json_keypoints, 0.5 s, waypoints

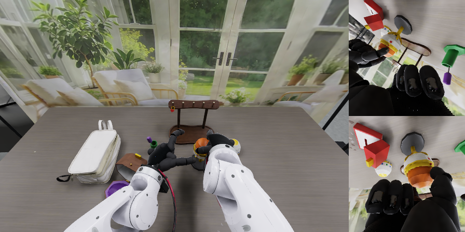R 516 -127 123, 37 44 -82, -77 64 -1, 55, tips -34 -113 210, -19 -181 206, -10 -118 108, 4 -115 107, 15 -113 96. L 476 -37 141, 25 -89 -38, 97 25 3, 91, tips -64 103 195, -45 215 193, -8 128 111, 4 125 96, 20 119 86. Camera 167 -8 616, 73 1 -68, 2 -100 0
{"right": {"points": [471.7, -179.5, 220.9, 545.2, -150.7, 122.9, 487.1, -102.6, 122.5], "thumb": [-34.3, -113.2, 210.2], "index": [-19.0, -181.0, 205.7], "middle": [-9.7, -117.7, 108.2], "ring": [4.2, -115.5, 106.5], "little": [15.1, -112.8, 96.3]}, "left": {"points": [446.2, 69.7, 186.6, 529.5, -23.5, 143.2, 421.7, -51.4, 139.4], "thumb": [-63.7, 103.2, 195.3], "index": [-44.6, 215.3, 193.0], "middle": [-8.0, 128.3, 110.9], "ring": [4.4, 124.9, 96.4], "little": [20.3, 118.7, 86.2]}}

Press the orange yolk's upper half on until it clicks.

{"right": {"points": [471.3, -179.8, 216.5, 553.4, -158.1, 118.6, 478.2, -95.6, 118.2], "thumb": [-47.4, -105.3, 209.1], "index": [-33.6, -198.5, 206.5]}, "left": {"points": [446.3, 69.6, 186.7, 530.0, -23.5, 143.3, 421.1, -51.6, 139.5], "thumb": [-63.1, 103.3, 195.4], "index": [-44.3, 215.0, 193.1]}}
